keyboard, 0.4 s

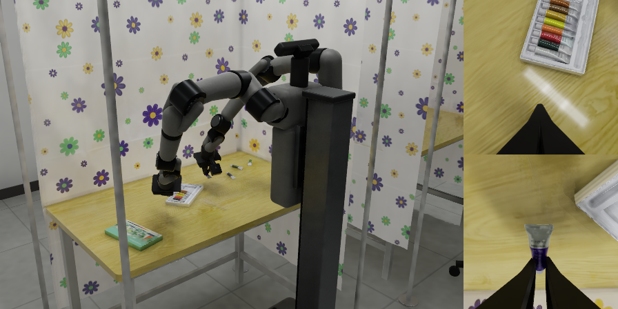R -110 766 1880, -11 93 34, -91 4 -42, 9. L -228 739 1605, 0 77 64, 100 0 0, 0. Camera 823, 0 34 94, 100 0 0

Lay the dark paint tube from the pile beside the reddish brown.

R> a36 s33 q20 j1 x5
